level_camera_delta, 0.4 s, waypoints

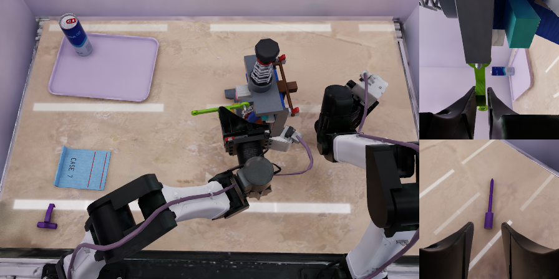R 375 855 443, 69 32 65, 68 1 -73, 36. L 22 730 355, -15 0 99, 3 100 0, 11. Camera 907, -2 93 37, 100 2 0

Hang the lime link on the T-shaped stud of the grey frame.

R500500500500500500499 L501511501505501470489
